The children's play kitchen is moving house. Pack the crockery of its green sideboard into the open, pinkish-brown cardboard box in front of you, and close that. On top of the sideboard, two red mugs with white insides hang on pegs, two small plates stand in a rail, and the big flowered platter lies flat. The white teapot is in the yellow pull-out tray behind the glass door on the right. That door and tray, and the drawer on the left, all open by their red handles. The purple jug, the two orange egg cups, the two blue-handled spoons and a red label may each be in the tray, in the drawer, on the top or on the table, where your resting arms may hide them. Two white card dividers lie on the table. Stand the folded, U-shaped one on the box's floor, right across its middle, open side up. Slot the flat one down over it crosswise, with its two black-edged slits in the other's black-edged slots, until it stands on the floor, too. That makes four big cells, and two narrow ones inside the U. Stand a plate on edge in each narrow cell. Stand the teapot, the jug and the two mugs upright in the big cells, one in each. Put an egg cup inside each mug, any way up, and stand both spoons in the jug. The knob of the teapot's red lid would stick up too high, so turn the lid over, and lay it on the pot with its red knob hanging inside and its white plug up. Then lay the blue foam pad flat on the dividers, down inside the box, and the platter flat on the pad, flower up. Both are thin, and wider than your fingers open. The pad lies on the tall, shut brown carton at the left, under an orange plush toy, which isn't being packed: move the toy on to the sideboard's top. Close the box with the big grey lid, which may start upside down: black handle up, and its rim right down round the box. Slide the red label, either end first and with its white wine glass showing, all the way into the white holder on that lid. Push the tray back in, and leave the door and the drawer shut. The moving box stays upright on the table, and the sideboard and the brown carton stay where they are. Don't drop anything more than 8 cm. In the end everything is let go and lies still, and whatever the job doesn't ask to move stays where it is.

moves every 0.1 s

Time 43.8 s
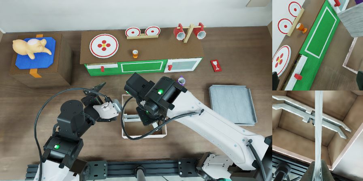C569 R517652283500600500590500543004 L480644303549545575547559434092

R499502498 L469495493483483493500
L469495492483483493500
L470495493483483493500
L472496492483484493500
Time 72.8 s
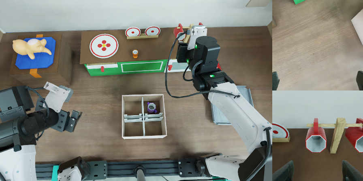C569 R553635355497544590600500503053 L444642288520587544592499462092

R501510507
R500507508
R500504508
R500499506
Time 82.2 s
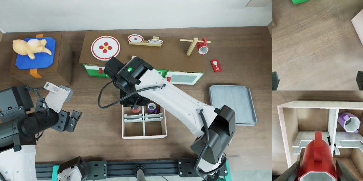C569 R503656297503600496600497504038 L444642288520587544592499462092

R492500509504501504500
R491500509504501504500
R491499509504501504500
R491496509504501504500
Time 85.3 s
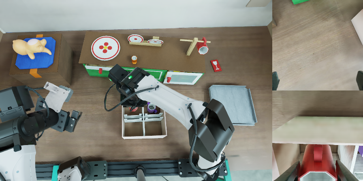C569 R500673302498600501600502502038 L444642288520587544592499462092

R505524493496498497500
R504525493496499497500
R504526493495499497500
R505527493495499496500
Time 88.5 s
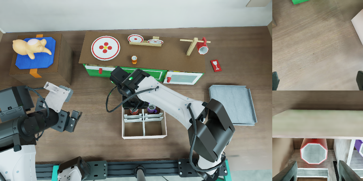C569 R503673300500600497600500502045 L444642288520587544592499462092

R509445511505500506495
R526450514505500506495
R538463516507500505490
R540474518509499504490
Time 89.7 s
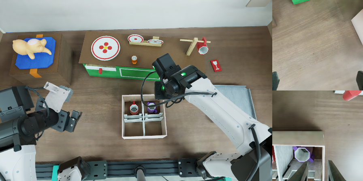C569 R534662309495598520600505500018 L444642288520587544592499462092

R545501512514500497500
R545501512515499496494
R545502512515499496495
R545504512514499496500
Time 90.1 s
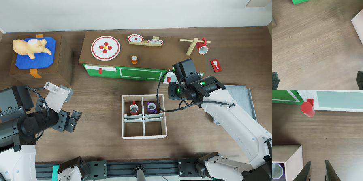C569 R548664314497594535600505497012 L444642288520587544592499462092

R532501507510498496500
R530503507510498496500
R532506511513498497500
R539509512514499497500
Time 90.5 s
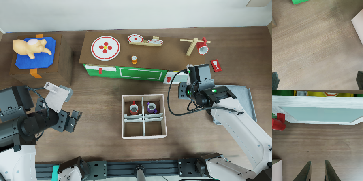C569 R559667318499588547600503496012 L444642288520587544592499462092

R529506506510498497500
R525509507510497498495
R525512512514497498495
R528516511514498498500
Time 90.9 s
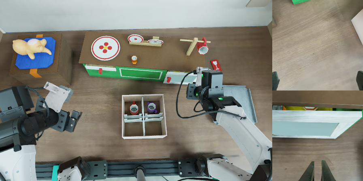C569 R570672322502580560600501494005 L444642288520587544592499462092

R523520508514498498500
R518522509514498498500
R511524509509498499500
R506523508504498499500
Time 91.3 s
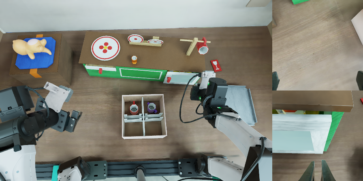C569 R576677327504568573600500494005 L444642288520587544592499462092

R502513511502498500500
R502505513
R502501515
R502494521503498500500
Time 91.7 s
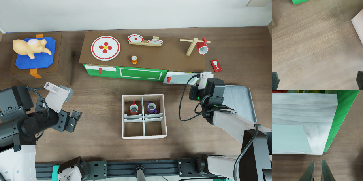C569 R576682328503570572600500495005 L444642288520587544592499462092

R502489525504497500500
R502489525504496500500
R502490524504496499500
R502491523503495499500
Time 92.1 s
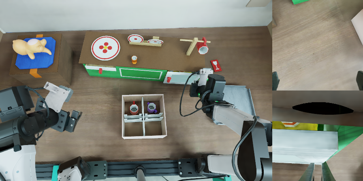C569 R577683332502570571600501497005 L444642288520587544592499462092

R502487527505495500500
R502482532506495500500
R502479536508495500500
R502476539509495499500
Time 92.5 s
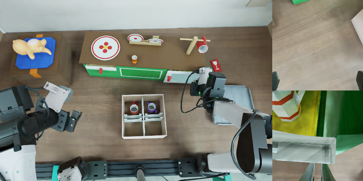C569 R578686334499573568600501500005 L444642288520587544592499462092

R501475540510494500500
R501475540510494500500
R500475540510494500500
R500475541510494500500
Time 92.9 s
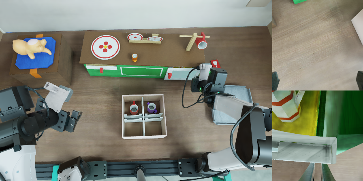C569 R579686339497573568600501503005 L444642288520587544592499462092

R499475536510495500500
R498475535510494500500
R498475534509494500500
R498475535510494500500
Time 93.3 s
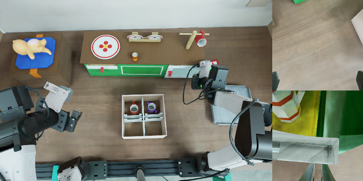C569 R579686342496573568600501505005 L444642288520587544592499462092

R498475535510494500500
R497475534510495500500
R497474535510495501500
R498475533510495501500
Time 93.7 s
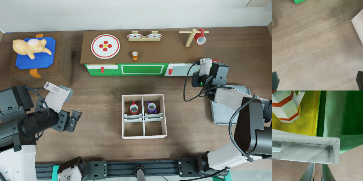C569 R580686345495573568600501507005 L444642288520587544592499462092

R497475530510495500500
R497475527510496500500
R497475526510496500500
R498475526510497500500
R498475526510497500500
R498475526510497500500
R498475526510497500500
R498475526510497500500
R498475526510497500500
R498475526510497500500
R498475526510497500500
R498475526510497500500
R498475526510497500500
R500500500500500500500
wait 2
R500499502
R500490495
R501481488502500500500
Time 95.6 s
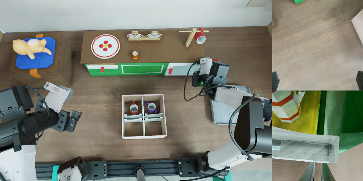C569 R580686345494574567600501508005 L444642288520587544592499462092

R500476489510501500500
R500471495519502500500
R501477498522503501500
R500484495520504503500
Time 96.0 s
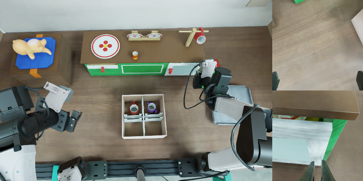C569 R580678344495560580600498507005 L444642288520587544592499462092

R499486495520504503500
R498486496520504504500
R498492498517504504500
R499500498513504504500
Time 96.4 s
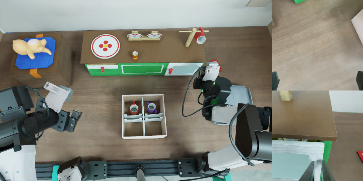C569 R580670344498531595600498503005 L444642288520587544592499462092

R499505503507503503500
R499507507501502503500
R499505510
R498498514501500501500
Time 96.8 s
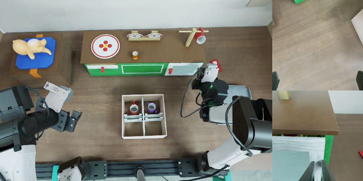C569 R579672345498528596600500502005 L444642288520587544592499462092

R499495516
R500497515501499500500
R500497516
R499496520501498500500
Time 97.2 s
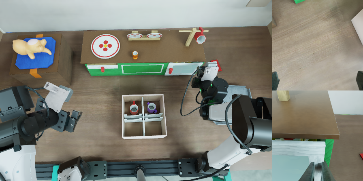C569 R580672347498529596600500502005 L444642288520587544592499462092

R499495521501497500500
R499494521502497500500
R498493519503497500500
R497493519503497500500
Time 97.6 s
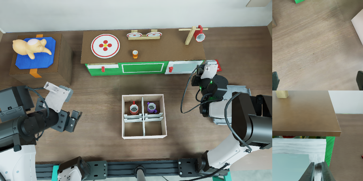C569 R580673349497530595600500503005 L444642288520587544592499462092

R497492520503497500500
R498491519503497500500
R498491517503497500500
R498491514503497500500
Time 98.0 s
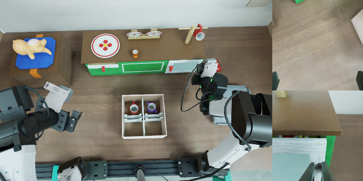C569 R580673351497530595600500503005 L444642288520587544592499462092

R498491514503498500500
R498491514503498500500
R498491514503498500500
R498491514503498500500
R498491513503498500500
R497491513503498500500
R498491513503498500500
R498491513503498500500
R498491513503498500500
R498491513503498500500
R498491513503498500500
R498487501503498500500 L510497511500502500494
R499484488503498500500 L520495522500504501494
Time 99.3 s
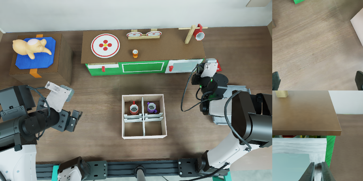C569 R580673350496530595600501504005 L446642289521587544591499459088

R499482482503498500500 L521493526500504501500
R499481476500496499500 L520489529500501501492
R501482476497496498500 L521487531500500501494
R501481475497495497500 L523484535501500502500
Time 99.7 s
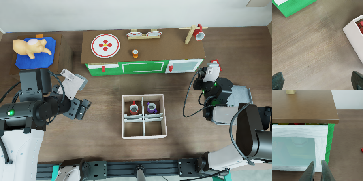C569 R579671343494534594600502506005 L454641297524588541588498452080

R499481483500495497500 L515488527
R498481483498494496500 L515488527501498501494
R497484480493493496500 L518486530501499501494
R497477478494492495500 L524484536502501501494
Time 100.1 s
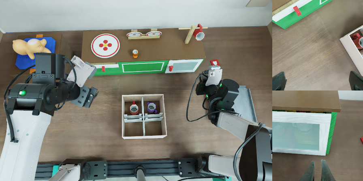C569 R579669334490546588599501511005 L462637307524589539586499450074

R498474488499493495500 L518489528
R497471489500492495500 L518488527502500502492
R497471486497492495500 L520486530502500502493
R497464483497491494500 L525485535501502502500
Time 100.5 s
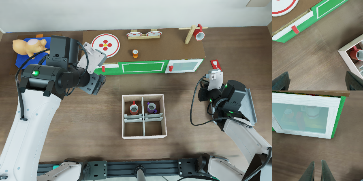C569 R577667326485558580598501518005 L469634317525588540584500446065

R498463493502492495500 L518491525
R498463493502492495500 L518491525500501501494
R496467485498492495500 L521489527500501501494
R495464481497491495500 L526487533501502501500
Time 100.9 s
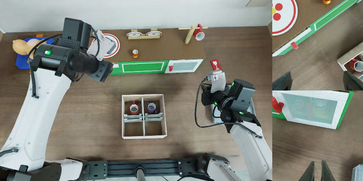C569 R576662319481566572597501524005 L476631326526589538582500443060

R498464491502492495500 L520493524
R498464490501492495500 L519493525500502502494
R496467482497492495500 L521491527500502502494
R495463478496491494500 L527491534501504502493
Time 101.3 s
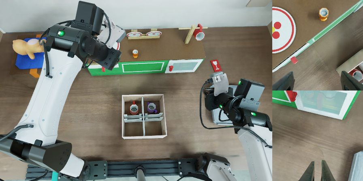C569 R574656311478574563595502531005 L484628334527589537580501440053

R496458477496490493500 L528496533500505502489
R496459475495489493500 L527498532500505502491
R498464481498491493500 L521499525501504502500
R498466480497490493500 L522505525501506502500
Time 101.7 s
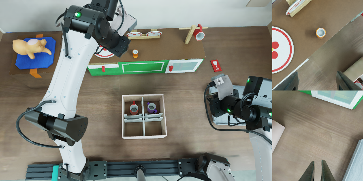C569 R572647300475583550592503540005 L492627344528590535577500437044

R498469476493490493500 L522509524501509503500
R500474485496492493500 L518511519501508502500
R502483498501495494500 L515520512499506502500
R502491502502497496500 L511521505497503502500
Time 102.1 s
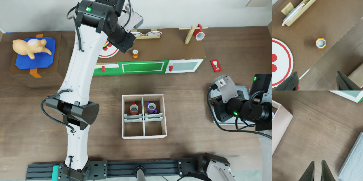C569 R571642295476587543589502545005 L496631350528590532574502433044

R501493501502498498500 L511520504497503501500
R500493501 L511525505496502502500
R500493502 L510527504495502502500
R500493502 L509526503495501502500
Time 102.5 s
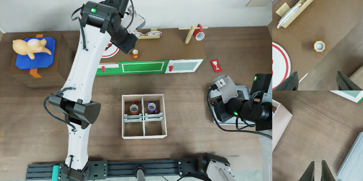C569 R571641295476587543589501546005 L497635351528591531573501432044

R500494501 L508522502496501501500
R500496500 L508520502496501501500
R500498500 L507518501496501501500
L508517501497501501500
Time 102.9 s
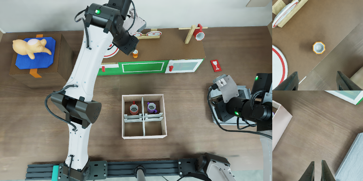C569 R571640295476587544588500547005 L498639351527592529573500432044

L508515501497501501500
L507513500
L506511500
L505508500
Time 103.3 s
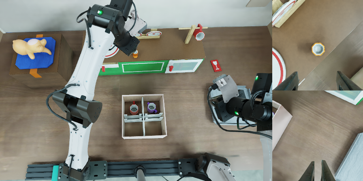C569 R571640295476587544588500547005 L499640352527592528573500431044

L505508500
L505508500
L504506500
L503503500
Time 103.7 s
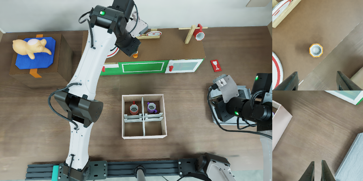C569 R571640295477587544588500547005 L500642352526593526572499431044

hold
hold
L500498500
hold
